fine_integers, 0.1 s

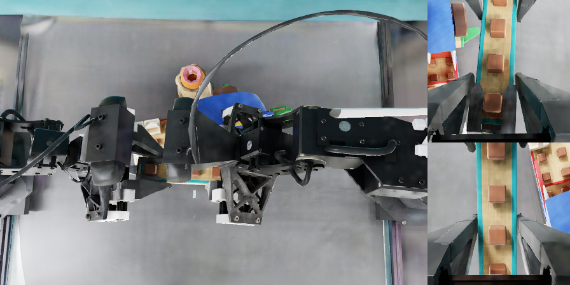R -3 -26 249, -15 43 -89, 98 -4 -18, 31. L 0 56 250, -10 -72 -68, -98 -4 19, 35. Camera -13 -23 721, 12 0 -99, 2 -100 0
-289,-2603,24925,-19894,-18288,-2569,3078,44,5636,25040,17965,-15850,5726,3523

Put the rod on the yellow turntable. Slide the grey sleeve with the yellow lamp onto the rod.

-173,-2698,24688,-20021,-18339,-2466,0,49,5863,25401,17939,-15835,5770,0
